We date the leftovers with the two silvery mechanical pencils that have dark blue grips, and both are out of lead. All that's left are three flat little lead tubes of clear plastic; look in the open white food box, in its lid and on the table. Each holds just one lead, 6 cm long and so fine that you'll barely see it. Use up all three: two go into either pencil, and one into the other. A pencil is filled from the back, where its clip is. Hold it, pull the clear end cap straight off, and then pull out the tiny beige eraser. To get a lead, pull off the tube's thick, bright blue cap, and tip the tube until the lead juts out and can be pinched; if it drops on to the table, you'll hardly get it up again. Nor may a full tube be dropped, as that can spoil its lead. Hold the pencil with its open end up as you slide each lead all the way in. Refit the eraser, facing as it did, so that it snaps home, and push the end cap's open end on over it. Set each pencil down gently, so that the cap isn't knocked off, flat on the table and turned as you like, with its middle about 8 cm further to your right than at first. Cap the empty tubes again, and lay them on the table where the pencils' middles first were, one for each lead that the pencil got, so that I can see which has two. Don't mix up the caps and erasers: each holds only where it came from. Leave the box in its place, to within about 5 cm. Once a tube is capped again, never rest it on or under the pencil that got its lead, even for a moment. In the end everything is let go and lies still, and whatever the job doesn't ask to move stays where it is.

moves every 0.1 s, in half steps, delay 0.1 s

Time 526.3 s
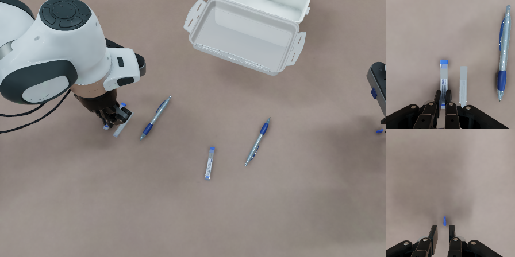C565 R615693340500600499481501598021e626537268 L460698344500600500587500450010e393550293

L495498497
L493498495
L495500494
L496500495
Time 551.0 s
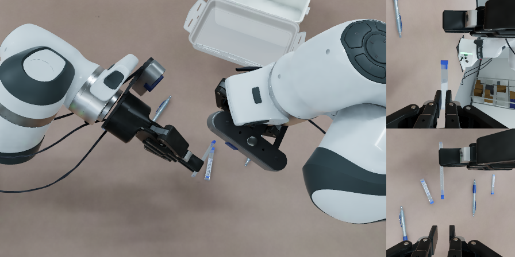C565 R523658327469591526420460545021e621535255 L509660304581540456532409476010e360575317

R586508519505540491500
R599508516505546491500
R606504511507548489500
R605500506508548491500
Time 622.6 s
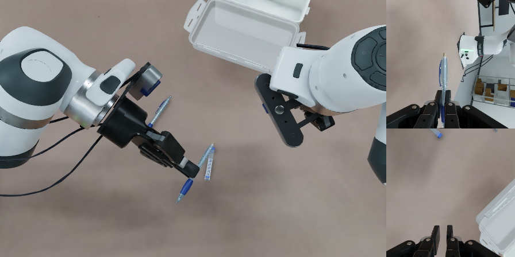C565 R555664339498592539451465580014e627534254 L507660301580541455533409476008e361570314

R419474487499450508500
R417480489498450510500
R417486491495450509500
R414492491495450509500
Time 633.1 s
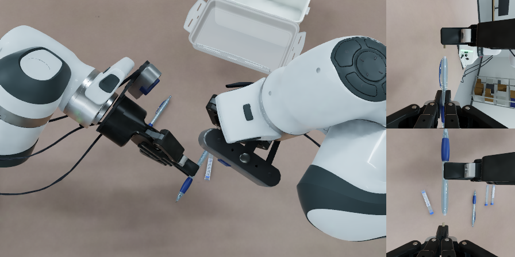C565 R518659320467591523418460541002e619535254 L507660301580541456533409476008e360570314

hold
R514498520
R526498541500504500498
R552498550502516496498
R573500553505528493498
R566500538505526493498
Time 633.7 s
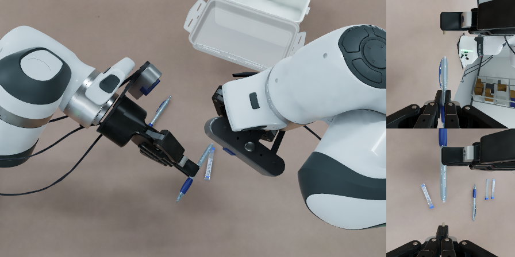C565 R522659325468591525420460544002e620535255 L507660301580541456533409476008e361570314

R580502527505534491498
R594504518507540489498
R582500507505534491498
R590496505506536492498
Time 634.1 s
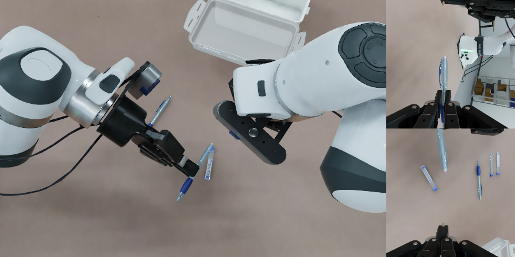C565 R530661332476592532427462556002e621535256 L507660301580541456533409476008e361570314

R599494506508540491498
R582492501506532492498
R590494505508536491498
R597494507508540491498
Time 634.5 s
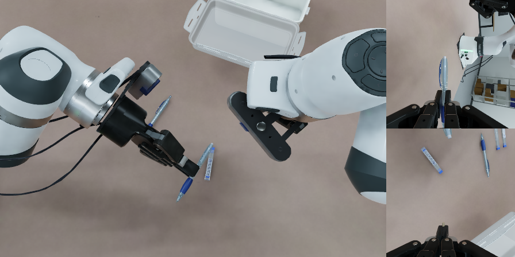C565 R540662335486592536436463568002e624535255 L507660301580541456533409476008e361570314

R583494506508534491498
R590496508506534492498
R597498513505534493498
R601500514505534493498
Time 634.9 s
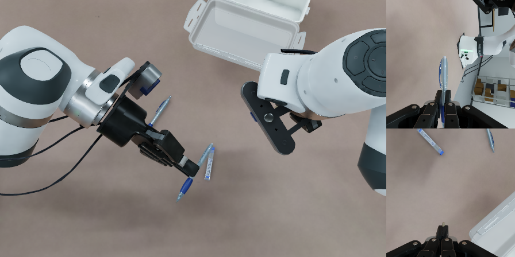C565 R550663337496592538448465578002e627534254 L507660301580541456533409476008e361570314

R606506518502532493498 L496504501504502505492
R610508519499528496498 L493508501508506509492
R615512521496526495498 L490512503510508512492
R594508512496522498498 L488512502510506512492
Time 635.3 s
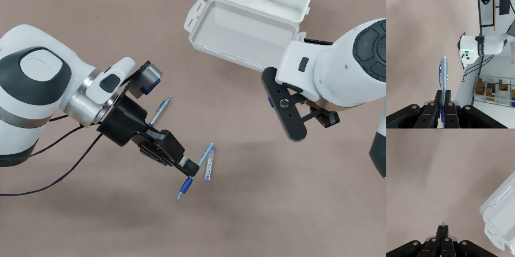C565 R563665341504593537460468586002e628534254 L507660301579542455534409474008e361569313

R591510509492518499498 L484518506514508517492
R589514509488516502498 L480524507520512520492
R597518513484514503498 L475528508522514523492
R583516509487510503498 L479524510520512520492
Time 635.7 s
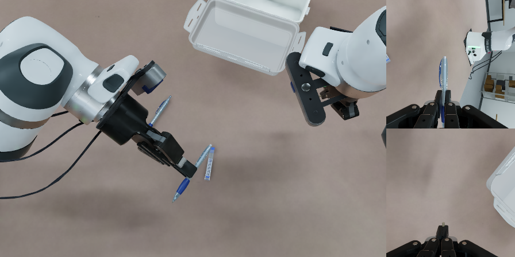C565 R574667345508595532469472591002e630534255 L506661301574550455538413467008e364563310

R581520510485508504498 L479524512521512522492
R580526511482508507498 L478522514521512522492
R585532514480506507498 L477524516523514525492
R571530513484504506498 L481518518518510519492
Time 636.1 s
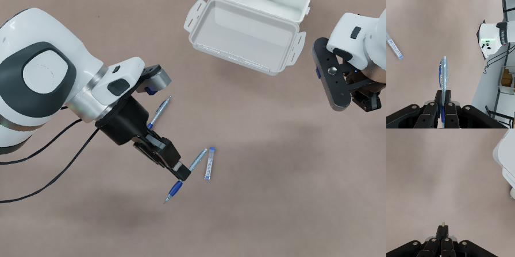C565 R586670349507597523474480594002e631534257 L503664301566561456544421457008e370555303

R574534516483506504498 L481516518520510520492
R574538519481506505498 L481516518521512522492
R582542525478506505498 L479520518522514523492
R570534527483504501498 L484514519518510519492
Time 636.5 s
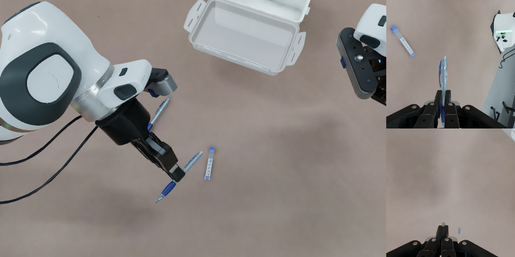C565 R596674351502599513478488597002e632534260 L500667301557571459549430447008e376549296

R570542530483504499498 L483514520521512519492
R566552528482506500498 L477516519524514522492
R562556524482506500498 L477518519522514523492
R548570520486504499498 L473520520526516528492
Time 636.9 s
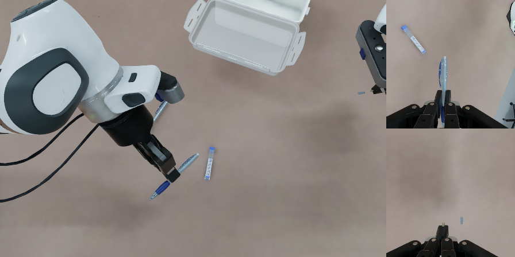C565 R606679354499600505480495598002e629536265 L497670302547581464551442437008e382545289

R533580514490502498498 L471520522530518530492
R516582507492500496498 L467522523534520534492
R507580505 L466522521535522536492
R504566505 L464522522535522536492
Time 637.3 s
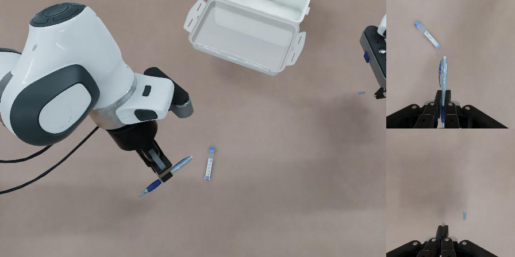C565 R611688356499600500482499598002e623539273 L493674304531592474552461424008e388542282

R504552505 L464524522535522536492
R504536505 L463528521535522536492
R505524503 L463532521532522535492
R504518502 L469554516523516528492
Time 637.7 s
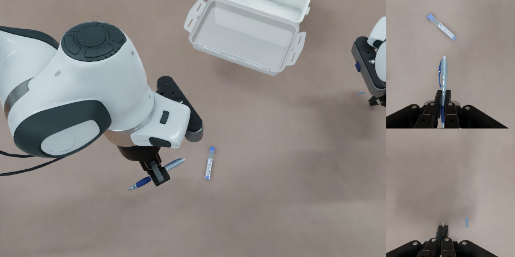C565 R611695356500600499481501598002e619542279 L489677306511599491548487413008e394541276

R504514502 L478568514514512520492
R503514500 L483566511506508513492
R503514500 L490574506499504508492
R503516500 L495576504494502505492
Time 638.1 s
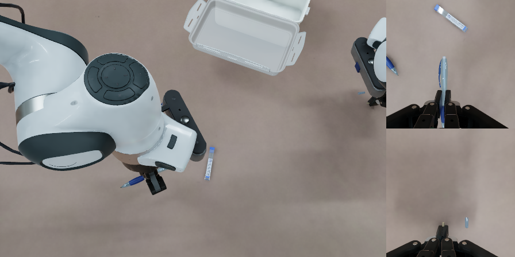C565 R611696356500600499481501598002e618543280 L485682307501600502544502410008e398542275

R503516500 L503574503494502502492
R503514500 L507566502493502501492
R503514500 L508560504493502501492
R504512502 L507554502494502500492
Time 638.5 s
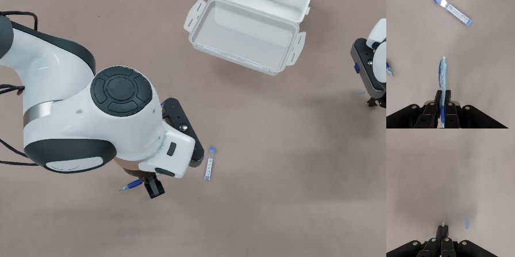C565 R611696356500600499481501598002e618543280 L484688307499600502544502410008e400544279

R504510502 L508548504
R504508502 L507548502
L506548500496502501492
L504546502494502502492
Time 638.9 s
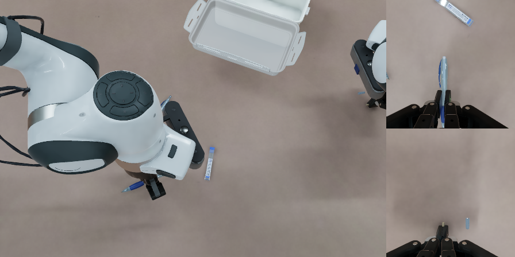C565 R611698357500600499481501598002e618544282 L485691308500600502544502410008e402546281

L504544502493502501492
R497498500 L504542502494502500492
R499498498 L503542503
L503540503
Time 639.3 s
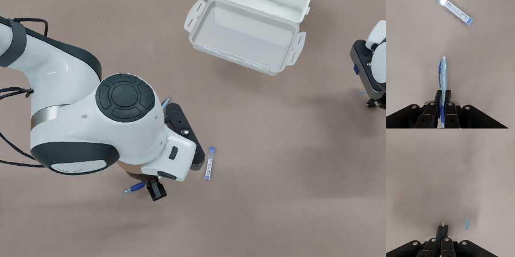C565 R611698357500600499481501598002e618544282 L485693308500600502544502410008e402547282

L501536502
L503534500
L503532500
L503532500
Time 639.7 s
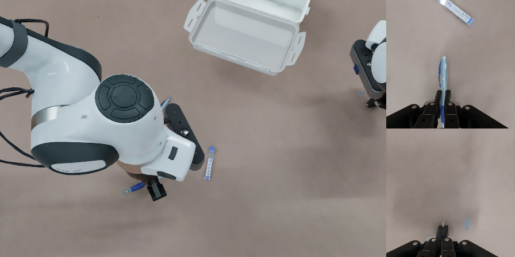C565 R611698357500600499481501598002e618544282 L485693308500600502544502410008e403547282

L503530500
L503524500
L503514500
hold
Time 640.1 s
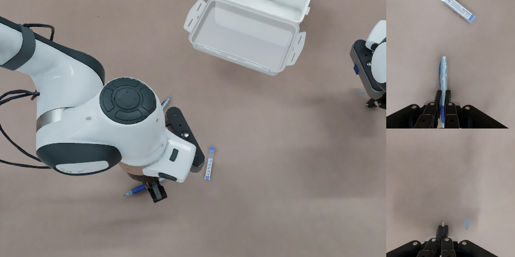C565 R611698357500600499481501598002e618544282 L485697308500600500544500410008e404549284

hold
L497498500
L496498498
L496498498
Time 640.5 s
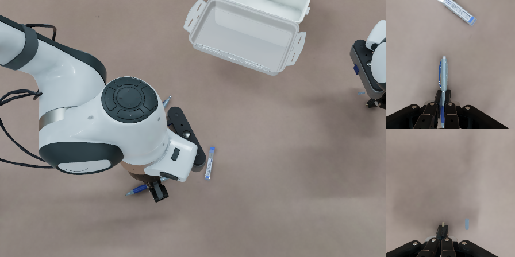C565 R611698357500600499481501598002e618544282 L486698308500600500543500410008e405550285

L496498498
L496498498
L496498498
L496498498
L496498498
L496498498
L496498498
L496498498
L496498498
L496498498
L496498498
L496498498
R500498497501500502514 L496498498500500503518
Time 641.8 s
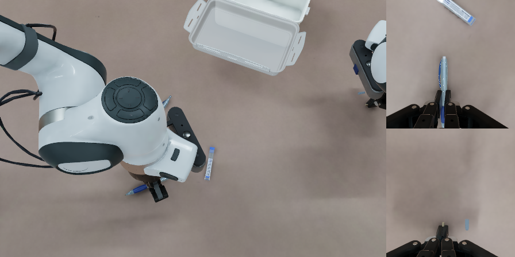C565 R611698357500600499481501598002e618544282 L486698308500600500543500410008e405550285

R500498497503500500512 L494498500500500503518
R500496497502500499512 L494472500500500503518
R500496497 L497444500500500500508
R499496498 L513420503500488500500
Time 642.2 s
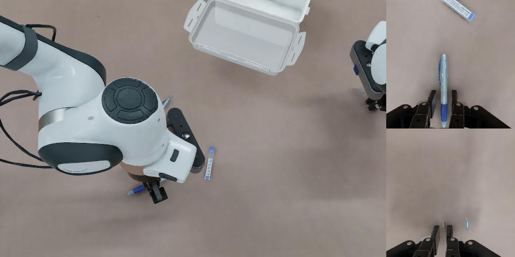C565 R611698357500600500481500598014e618544282 L485698307499600499543500409026e404549284

L522402505502478499500
L536420506503464500500
L548446507503454500500
L559470505500448500500
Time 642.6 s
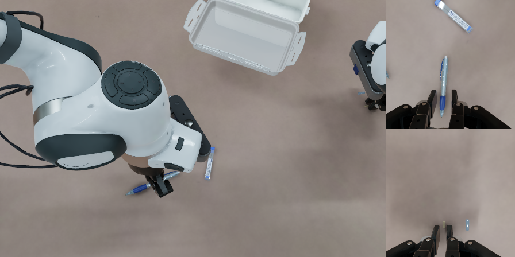C565 R611698356500600500481500598014e618544281 L487687308499600500551500414026e402546279

L569488502497444500500
L574498504497442500500
L578504505497442500500
L579508507494442500500
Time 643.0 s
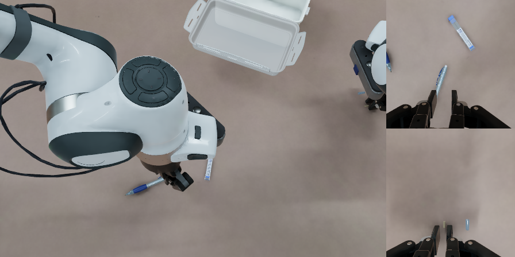C565 R611698356500600500482500598014e618544281 L494683308499600502571502430026e404546278

L580510508494442500500
L580510508494442500500
L580510508497442500500
L577510508497444500500
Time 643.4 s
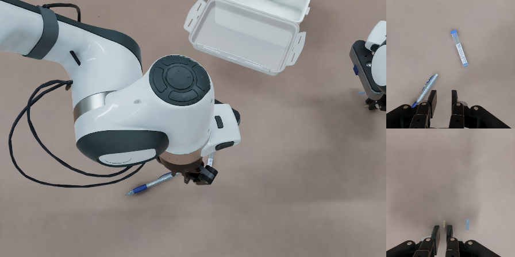C565 R611698356501600500481500598014e618544281 L502683308500600501588501452026e409549279

L572508508497448500500
L562508508496458501500
L549516508496468501500
L536524509496478501500
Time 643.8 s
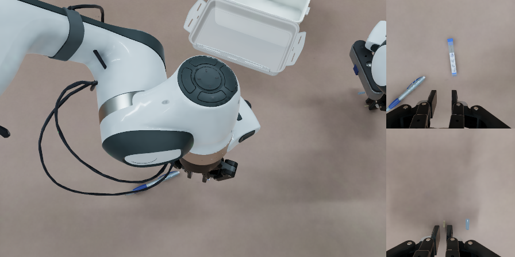C565 R611698356501600500481500598014e618544281 L510683308500600501596501472026e414552279

L531528508496482501500
L526530507497486500500
L526530507497486500500
L526528507497488500500
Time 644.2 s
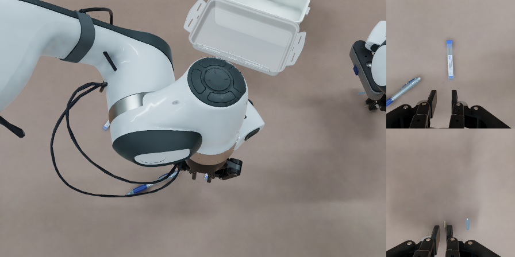C565 R611698356501600500481500598014e618544281 L511686308499600501598501478026e416554280

L526524507499488498500
L526520507499490498500
L525514508499492498500
L525512508500494497500
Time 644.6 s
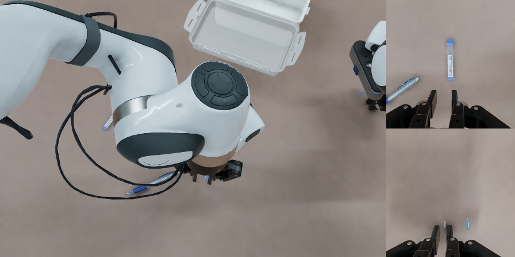C565 R611698356501600500481500598014e618544281 L512688308498600500598502481026e418556281

L523510509500494497500
L523510509500494497500
L522510508
L517508504
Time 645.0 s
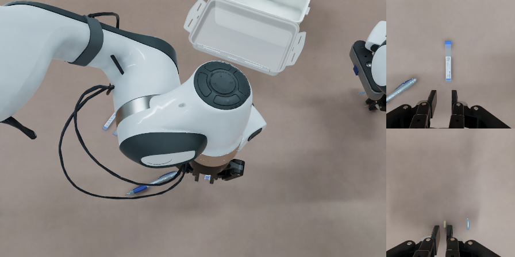C565 R611698356501600500481500598014e618544281 L513688308499600500598501482026e418556281

L510506502
L504502502
hold
L496496501
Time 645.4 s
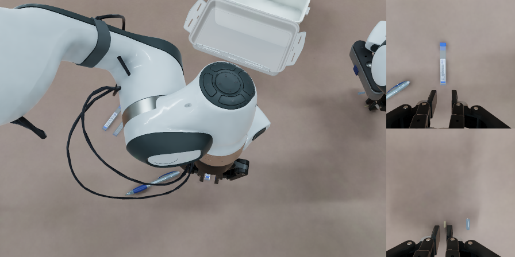C565 R611698356501600500481500598014e618544281 L515690309499600500599500484026e420558282

L496496501
L496496501
L494496500
L494496500
L494496500
L494496500
L494496500
L494496500
L494496500
L494496500
L494498500
L494498500
L497500500
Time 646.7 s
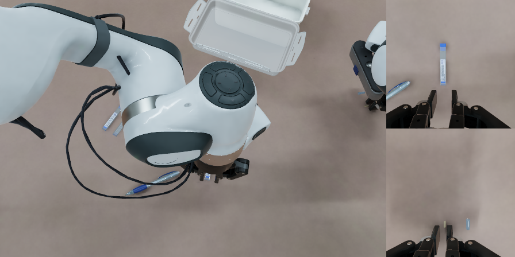C565 R611698356501600500481500598014e618544281 L515689309500600500599500483026e420558282

hold
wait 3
L501508510
L501516517
L502524524
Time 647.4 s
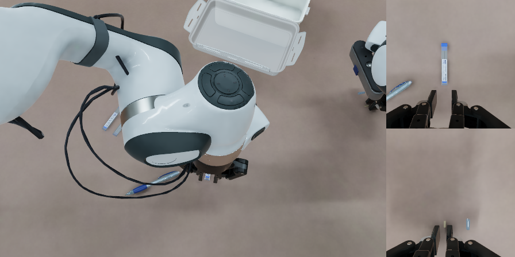C565 R611698356501600500481500598014e618544281 L515689309499600500599501483026e419558282

L505530527
L508536525
L511538522
L515534518
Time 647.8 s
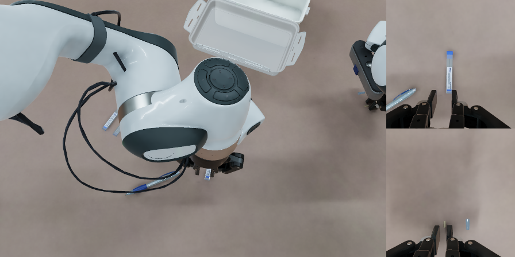C565 R611698356501600500481500598014e618544281 L513691313499600502599501484026e419558282

L517532514
L520530512496504498500
L521530509496504498500
L519528507496504498500
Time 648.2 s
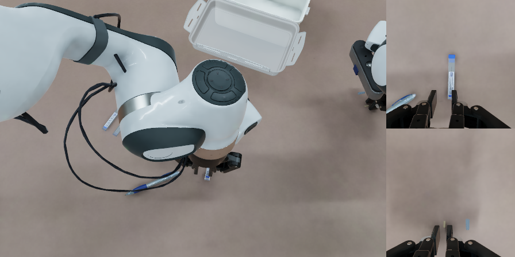C565 R611698356501600500481500598014e618544281 L512694314499600501599502485026e420560284

L519526507
L519524507
L521522509
L521520509
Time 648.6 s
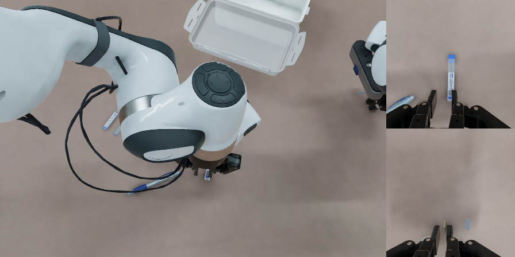C565 R611698356501600500481500598014e618544281 L512696314499600501599501485026e421561284

L519520507
L519520507
L519520507
L519520507
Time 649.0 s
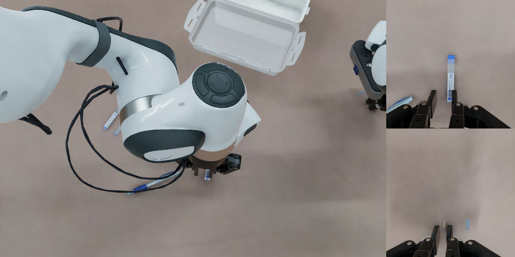C565 R611698356501600500481500598014e618544281 L513696314499600501599501484026e421561284

L519518507
L519518507
L519516507
L516516507
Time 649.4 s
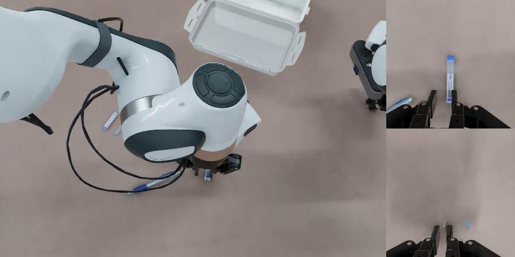C565 R611698356501600500481500598014e618544281 L513697314499600501599501484026e421562285

L514512504
L507508502
hold
L496500495
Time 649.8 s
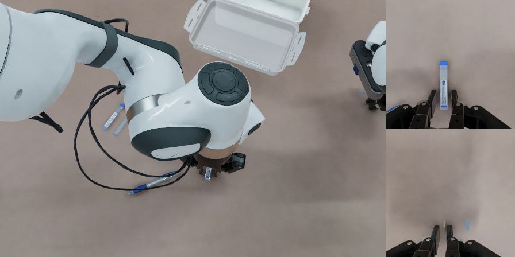C565 R611698356501600500481500598014e618544281 L515699315500600500599500483026e423564286

L495498494
L495498494
L495498494498500501487
L493498495498500501487
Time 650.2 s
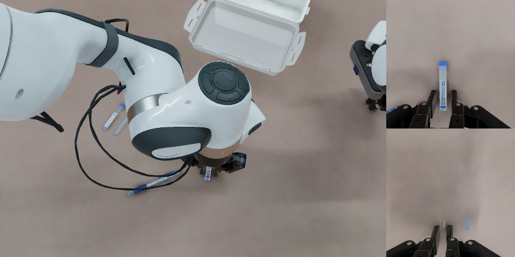C565 R611698356501600500481500598014e618544281 L516699316500600500599500483025e423564286

L493498495498500501484
L492496494
L493496495
L493496495
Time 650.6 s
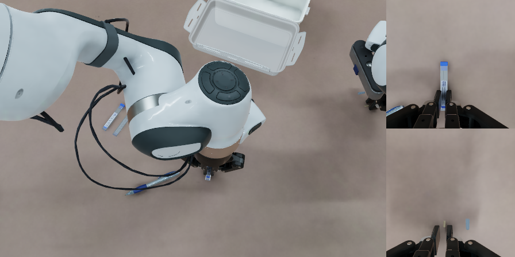C565 R611698356501600500481500598014e618544281 L516699316500600500599500483010e423564286

L493496495
L493496495
L493496495
L493496495
L493496495
L495496497
L495496497
